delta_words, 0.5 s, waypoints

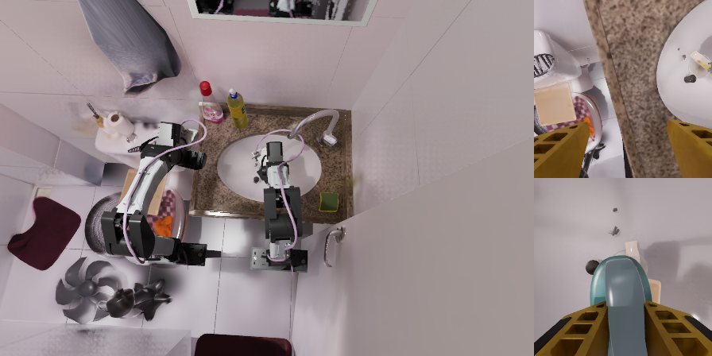R 11 1111 327, -13 96 26, 82 -5 56, 27. L -274 982 345, 17 94 30, 96 -9 -27, 73. Camera 1248, 0 97 26, 100 0 0

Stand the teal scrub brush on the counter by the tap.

R right 40 up 60 near 32 tipaway 4 cw 12 tipright 4 close 27 L right 78 up 26 near 40 tipaway 7 cw 31 tipleft 2 open 1
